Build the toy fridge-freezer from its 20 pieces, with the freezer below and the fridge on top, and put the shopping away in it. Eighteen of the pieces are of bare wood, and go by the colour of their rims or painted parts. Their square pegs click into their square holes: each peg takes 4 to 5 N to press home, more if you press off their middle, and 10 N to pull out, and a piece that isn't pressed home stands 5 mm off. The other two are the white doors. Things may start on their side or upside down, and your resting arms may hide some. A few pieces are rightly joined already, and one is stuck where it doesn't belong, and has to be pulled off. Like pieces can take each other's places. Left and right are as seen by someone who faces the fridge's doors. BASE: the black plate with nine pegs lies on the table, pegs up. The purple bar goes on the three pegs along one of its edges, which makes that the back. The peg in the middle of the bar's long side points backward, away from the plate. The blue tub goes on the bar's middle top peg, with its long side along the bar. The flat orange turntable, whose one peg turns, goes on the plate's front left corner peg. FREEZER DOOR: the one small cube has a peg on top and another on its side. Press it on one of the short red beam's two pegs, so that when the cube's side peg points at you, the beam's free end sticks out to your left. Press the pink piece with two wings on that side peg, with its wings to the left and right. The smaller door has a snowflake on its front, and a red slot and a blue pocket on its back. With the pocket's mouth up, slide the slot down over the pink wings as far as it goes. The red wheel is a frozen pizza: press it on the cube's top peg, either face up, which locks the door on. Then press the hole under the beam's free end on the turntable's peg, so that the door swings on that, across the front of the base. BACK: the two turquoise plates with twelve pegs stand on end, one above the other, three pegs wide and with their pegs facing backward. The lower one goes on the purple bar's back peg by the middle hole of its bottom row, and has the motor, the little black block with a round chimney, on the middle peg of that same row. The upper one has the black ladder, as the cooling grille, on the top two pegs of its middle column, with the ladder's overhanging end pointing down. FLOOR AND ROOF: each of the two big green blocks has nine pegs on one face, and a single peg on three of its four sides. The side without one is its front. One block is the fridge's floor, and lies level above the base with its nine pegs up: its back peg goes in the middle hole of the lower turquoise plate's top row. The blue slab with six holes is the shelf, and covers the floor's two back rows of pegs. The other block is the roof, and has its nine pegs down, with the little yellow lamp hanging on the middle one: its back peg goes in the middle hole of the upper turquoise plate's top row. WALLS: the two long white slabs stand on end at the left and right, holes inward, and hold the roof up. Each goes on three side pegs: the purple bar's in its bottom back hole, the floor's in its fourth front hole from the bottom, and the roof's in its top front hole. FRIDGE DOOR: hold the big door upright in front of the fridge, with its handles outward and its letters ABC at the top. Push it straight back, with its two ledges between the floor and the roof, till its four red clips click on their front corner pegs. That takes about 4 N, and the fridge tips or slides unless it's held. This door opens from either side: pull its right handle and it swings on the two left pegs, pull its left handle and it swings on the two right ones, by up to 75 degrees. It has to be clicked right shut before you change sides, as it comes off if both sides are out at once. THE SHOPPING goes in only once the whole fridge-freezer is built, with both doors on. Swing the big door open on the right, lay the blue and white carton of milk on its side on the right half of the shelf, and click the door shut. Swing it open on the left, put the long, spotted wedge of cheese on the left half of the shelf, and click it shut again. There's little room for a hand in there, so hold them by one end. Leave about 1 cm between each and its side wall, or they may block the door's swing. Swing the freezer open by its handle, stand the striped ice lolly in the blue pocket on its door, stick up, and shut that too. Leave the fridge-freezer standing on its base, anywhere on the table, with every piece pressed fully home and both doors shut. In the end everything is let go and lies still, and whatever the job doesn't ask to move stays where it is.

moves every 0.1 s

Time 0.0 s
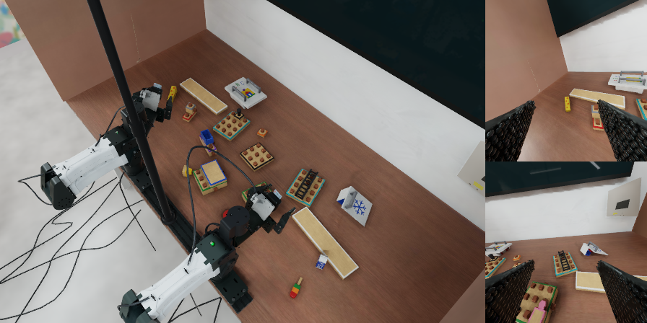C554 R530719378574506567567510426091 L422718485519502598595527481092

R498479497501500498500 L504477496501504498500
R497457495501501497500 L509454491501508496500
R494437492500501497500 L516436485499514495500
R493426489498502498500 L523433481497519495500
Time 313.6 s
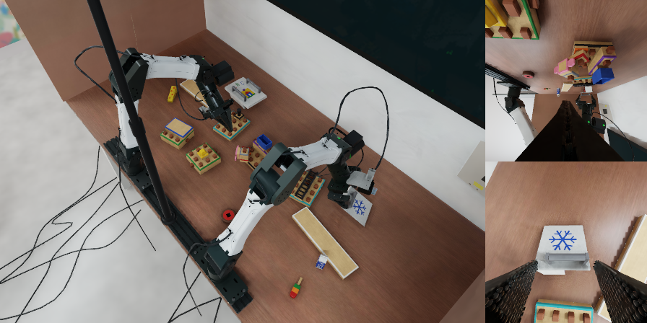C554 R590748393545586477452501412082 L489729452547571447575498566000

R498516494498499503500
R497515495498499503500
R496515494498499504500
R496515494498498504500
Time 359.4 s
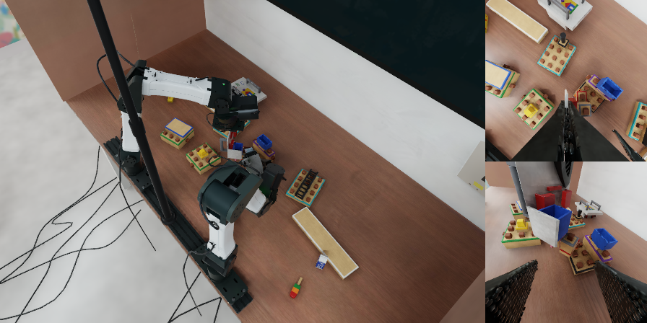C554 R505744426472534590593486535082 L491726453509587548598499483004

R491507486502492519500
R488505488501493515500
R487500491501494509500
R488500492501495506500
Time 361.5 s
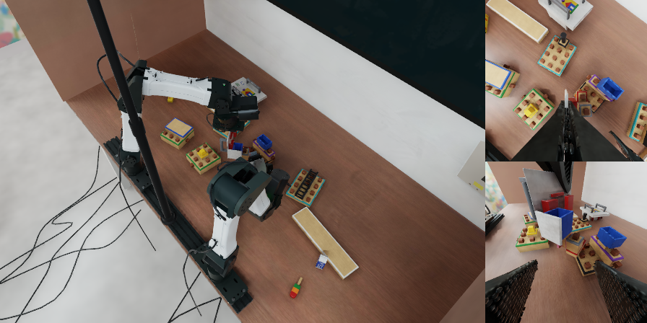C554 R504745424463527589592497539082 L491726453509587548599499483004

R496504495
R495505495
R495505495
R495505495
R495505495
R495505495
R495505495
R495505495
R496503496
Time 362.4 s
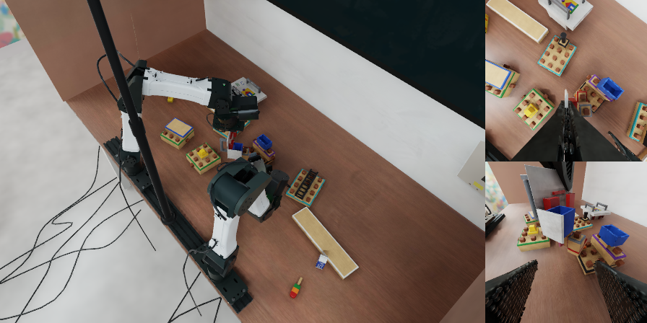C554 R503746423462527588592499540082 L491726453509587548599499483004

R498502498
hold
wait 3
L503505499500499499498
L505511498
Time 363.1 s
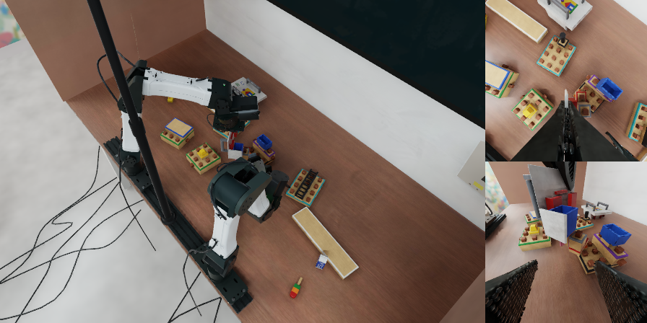C554 R503746423462527588592499540082 L491726453510587548599499483004

L506516497498499499498
L506517495
L505516495
L504515495
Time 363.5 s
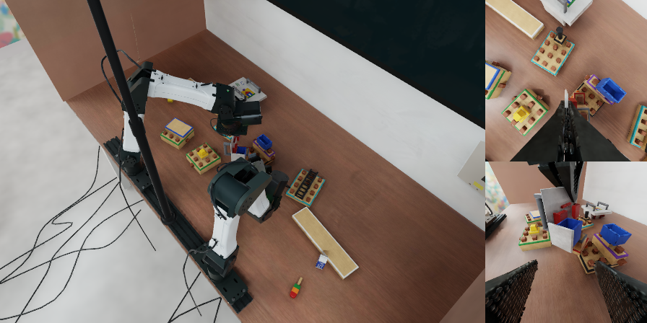C554 R503746423462527588592499540082 L493732453510587548599497484004

L503514495
L502511496
L500513497
L500515497
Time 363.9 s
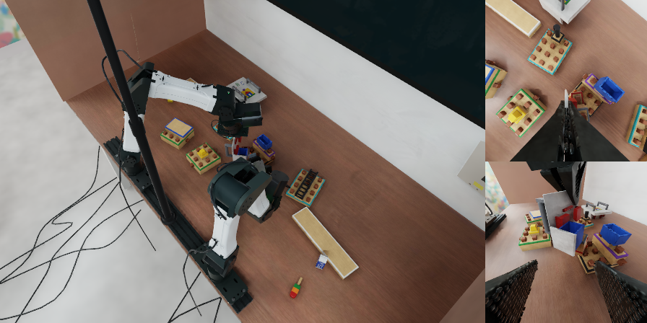C554 R503746423462527588592499540082 L495733453512587548599496484004

L500515497
L500517497
L500519497
L500520497498499502498
L501521496498499503498
L501520496498499503498
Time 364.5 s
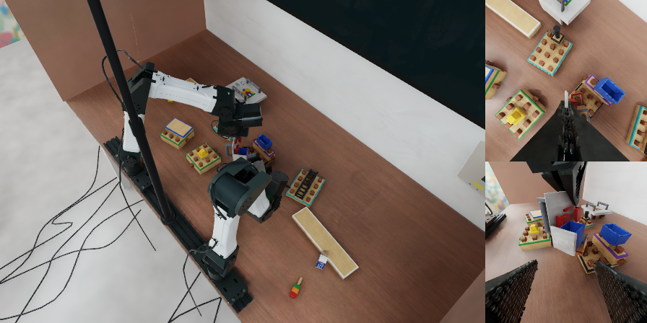C554 R503746423462527588592499540082 L495733453512586549599496484004

L501520496497500503498
L501519495497500503498
L500519495497500503498
L501519495497500503498
L500519495497500503498
L500519495497500503498
L500519495497500503498
L500520494498499503498
L500522494498498503498
L501523493499497502498
L501524493499496502498
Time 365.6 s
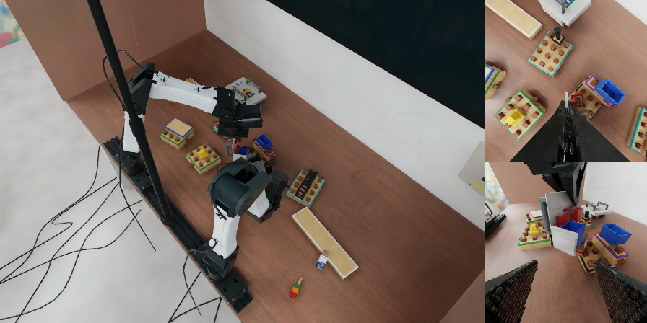C554 R503746423462527588592499540082 L495733453512585551599496485004

L501524493499496503498
L501525492498495502498
L502525491498495502498
L503525490498495502498
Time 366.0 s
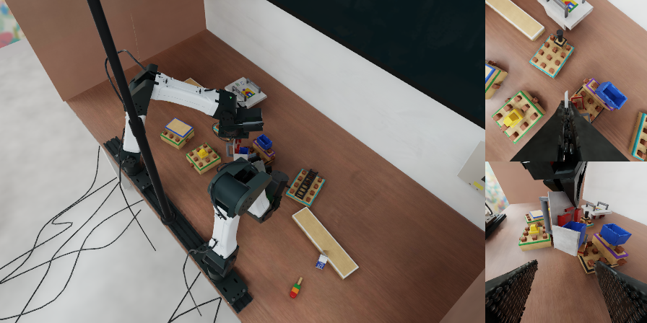C554 R503746423462527588592499540082 L495734454510583555599496489004

L503525489497495502498
L504524489496495501498
L502525488496496502498
L501526487495497503498
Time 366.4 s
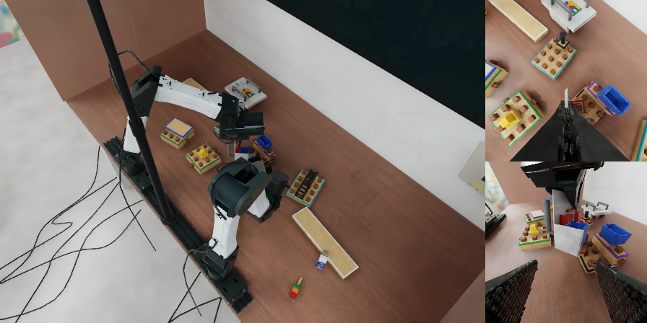C554 R503746423462527588592499540082 L495736454508581558600496493004

L500526486495497503498
L500526487494498504498
L501526487494499504498
L501526488494500504498
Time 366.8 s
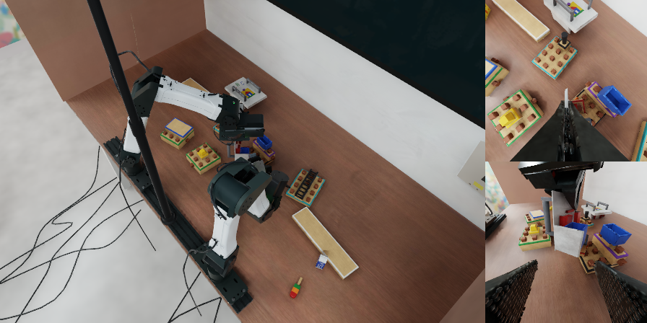C554 R503746423462527588592499540082 L494736454507580559600495494004

L501526488494500504498
L501526488494500504498
L501526488494500504498
L501526488494500504498
L501526488493500504498
L501524488494498504498
L501523487494497504498
L501522487494496503498
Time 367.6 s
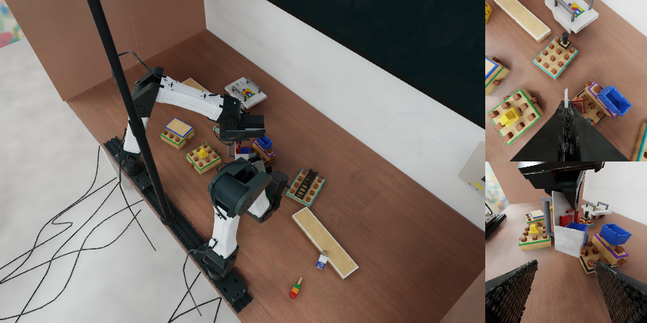C554 R503746423462527588592499540082 L494736453506580560600495496004

L501520486494496503498
L501519486494496503498
L502518486494495502498
L502516486494496502498
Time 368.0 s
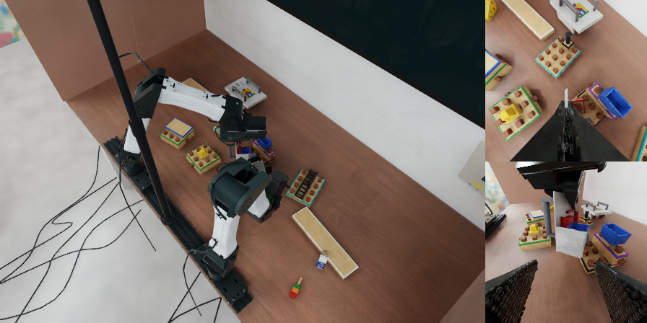C554 R503746423462527588592499540082 L494736453503580560600495501004

L502515486494496502498
L502513486495496502498
L502512486495496501498
L503512486495497501498
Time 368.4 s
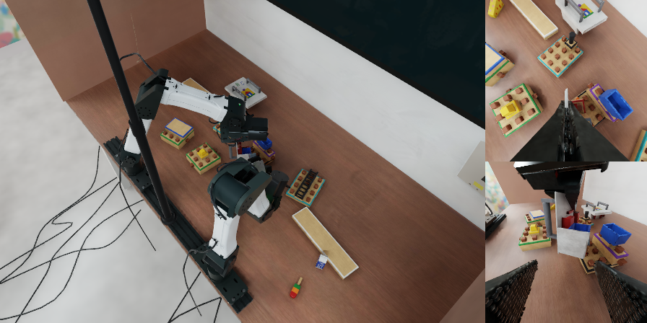C554 R503746423462527588592499540082 L494736452500580560600495506004

L503512487494499502498
L503512487494500502498
L503513487494501502498
L503513487494501502498
L503512487494501502498
L503512487494501502498
L503512487494501502498
L503513485501500503498
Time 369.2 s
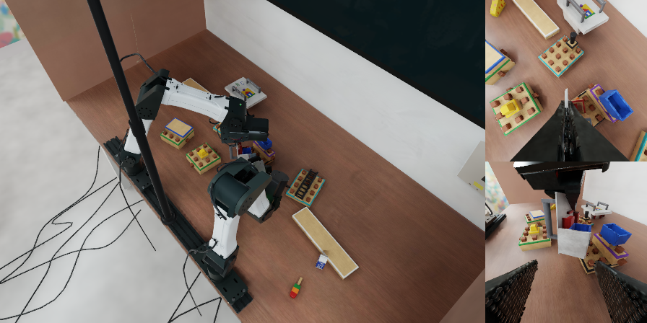C554 R503746423462527588592499540082 L494736452499580561600495508004

L503514483508498504498
L502515481513497505498
L502517484509497504498
L501520488502498503498
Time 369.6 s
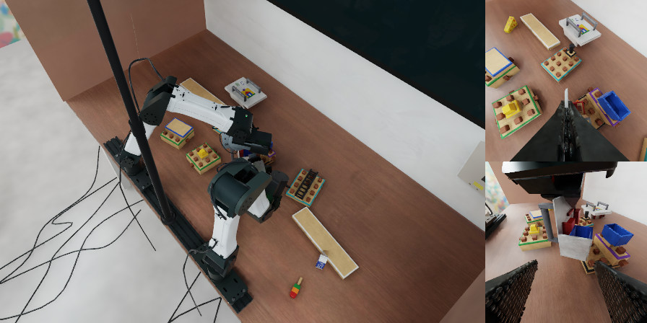C554 R503746423462527588592499540082 L495733450498568573599495508004

L500522490497498503498
L498523490494499504498
L498523490494499505498
L498523490494500505498
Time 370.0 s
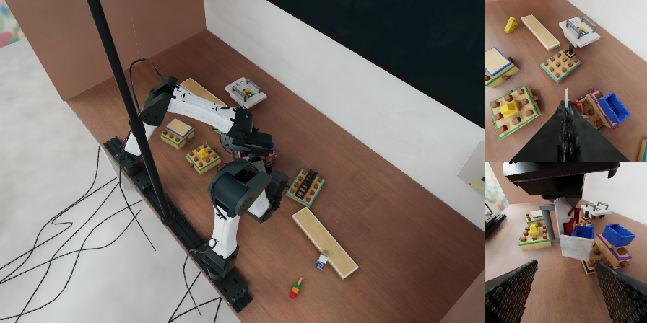C554 R503746423462527588592499540082 L495733450498568574599493509004

L498523490494500505498
L498523490494500505498
L499517493496500504498
L500506497498500501498
L500501500500500500498
hold
L500502498
L499503498
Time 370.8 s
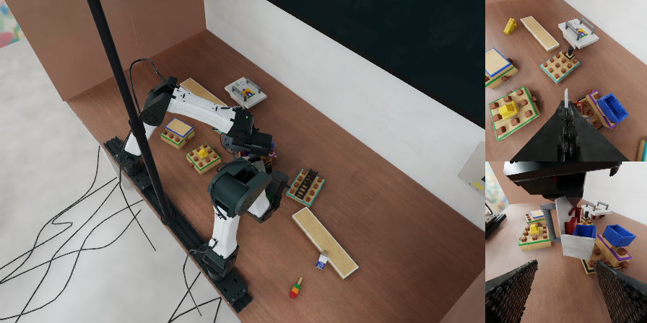C554 R503746423462527588592499540082 L495733450498567574599493509004

L499503498
L499503498
L499503498
L499504498
L499503498
L499503498
R508498487502499500500 L495490496
R515496474504499500500 L491477494
R512495475504498500500 L493476494498500501498
R506489476508496498500 L496472492497499498498
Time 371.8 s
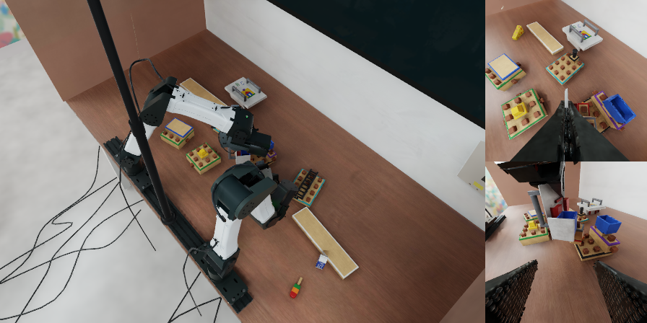C554 R508747416464526589593503537082 L492731450494566575600499509004

R504485477510495498500 L496470493498499497498
R505486475510496499500 L495470493498498497498
R501487483509496498500 L497475494498499496498
R499486486509496497500 L502483495497499494498
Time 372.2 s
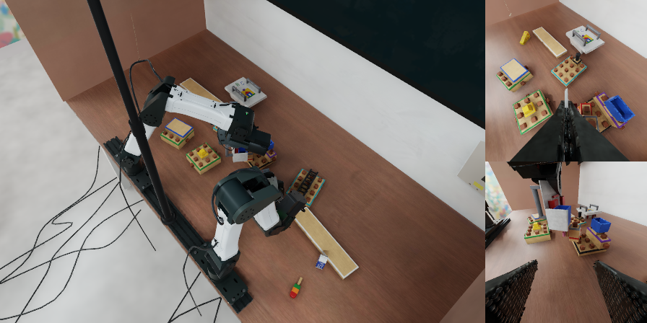C554 R512746409463520591593503537082 L490726449491566575599502510004

R499487487508497498500 L502489497497499494498
R500488487508499499500 L503490497498499495498
R499489489507499499500 L503491498498499495498
R498491490505498500500 L503493498498499495498
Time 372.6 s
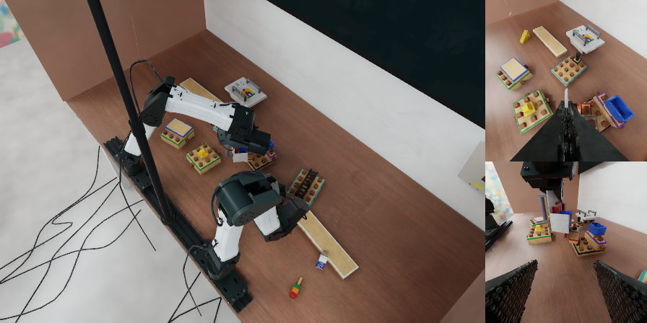C554 R512744405464515592593501537082 L490727449491566575599501511004

R499492491504498501500 L503494498498499496498
R501490492506499498500 L503495499498499497498
R503488493507499496500 L503496499498499497498
R501490495505499498500 L503496499498500497498
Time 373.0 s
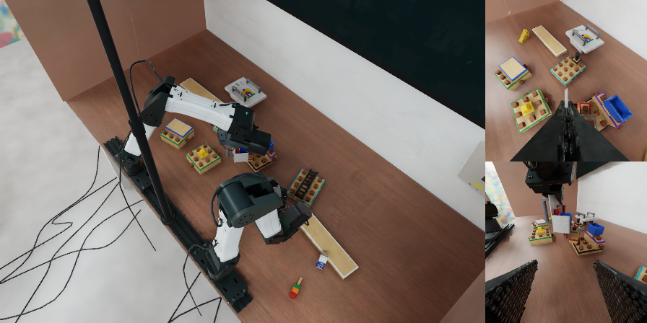C554 R513743403464512593593502536082 L491727449492566575599500511004

R499492497504498498500 L503496498498500497498
R498493499503498497500 L501496499
R499494500503499497500 L500495499
R500493500503499497500 L500495499
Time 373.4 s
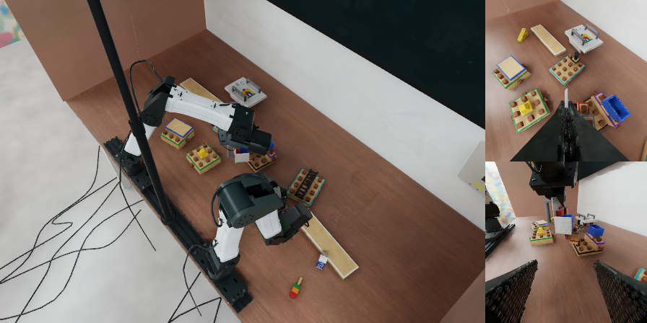C554 R513742402464510593593499537082 L491727449492566575599499511004

R499495500 L500495499
R498496499 L500495499
R498497499 L500495499
R499497499 L500495499
R499497499 L500495499
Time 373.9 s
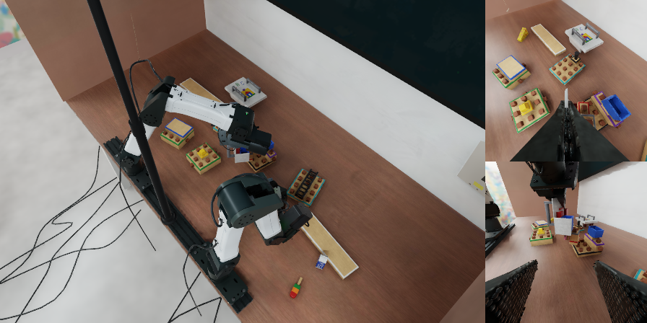C554 R513742402464510593593499537082 L491727449492567574599499511004

R499496500 L500495499
R499496500 L501495499
R499496500 L501495500
R499496500 L501494500
R499496500 L501494500
R499496500 L501494500
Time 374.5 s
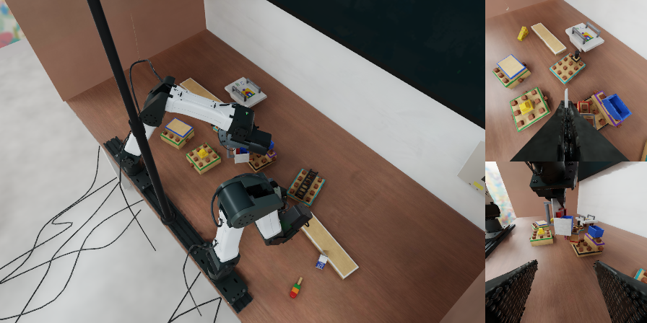C554 R513742402463510593593500537082 L491727449492567574599499511004

R499496500 L501494500
R499497500 L501494500
R500498500 L501494500
L501494500
L501494500
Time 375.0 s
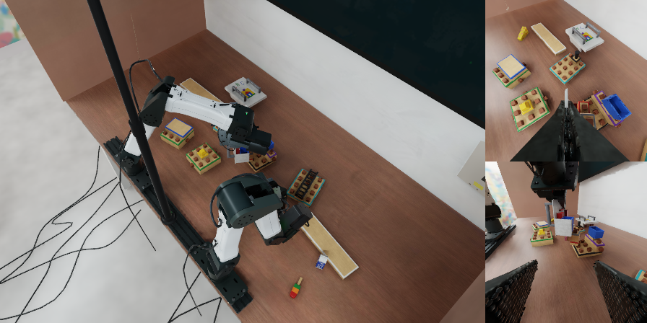C554 R513741402463509592593500537082 L491727449492567574599499511004

L501495500
L501496500
L501498500
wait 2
L504505502
L507511504499502500498
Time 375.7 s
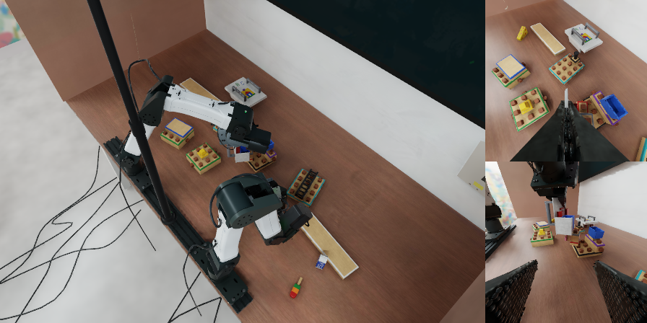C554 R513741402463509592593500537082 L492726448494568573599497511004

L508516505498503501498
L505521508499504503498
L499524508499502506498
L496523506500501507498
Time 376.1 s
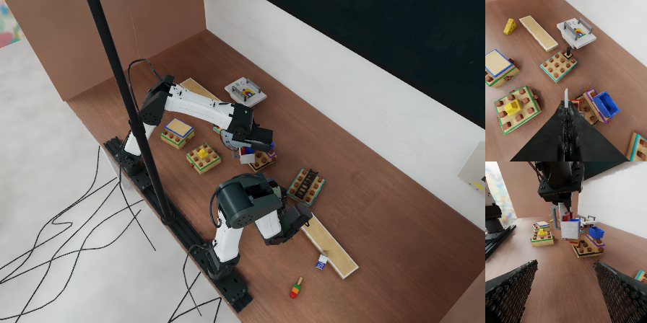C554 R513741402463509592593500537082 L496729449499569572599493507004

L496523505500500506498
L496524505500500506498
L496526505500499505498
L496529505500498505498
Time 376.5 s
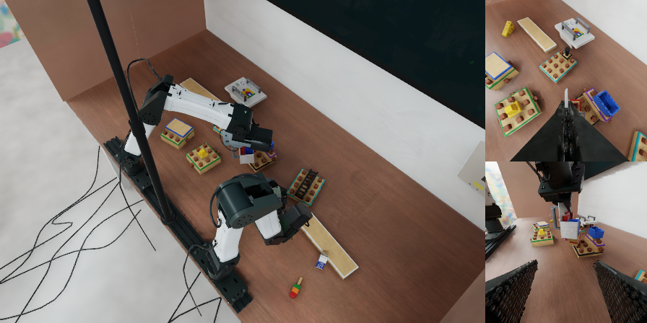C554 R513741402463509592593500537082 L496729449501569572600494505004

L496529504500497505498
L496531504500497505498
L497533505500497505498
L497534505500497505498
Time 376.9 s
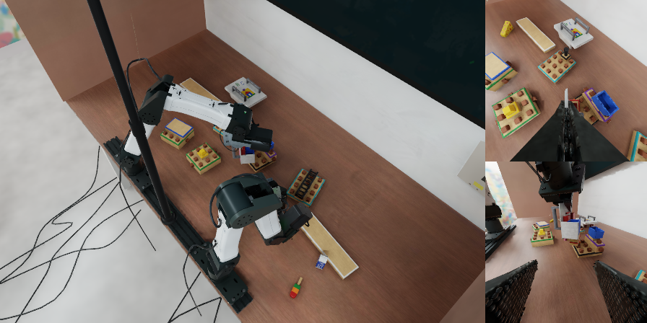C554 R513741402463509592593500537082 L497729449502568573600493504004

L496535504500497506498
L493535504499496507498
L492535503499496508498
L492535503498496508498
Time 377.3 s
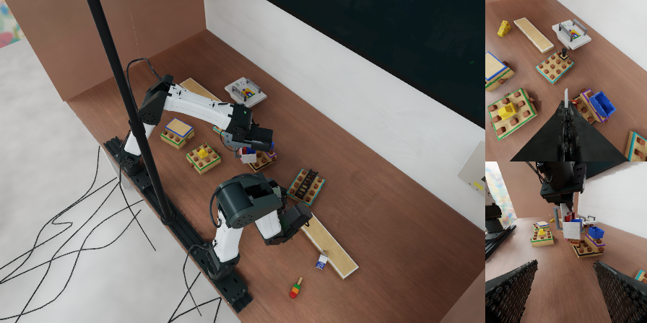C554 R513741402463509592593500537082 L498729450503568574600491504004

L492535503498496508498
L492535503498496508498
L491535503498496508498
L491535502498496508498
L491535502498496508498
L493534502498494508498
L495533502497492507498
L494536503497490507498
L492538503497489507498
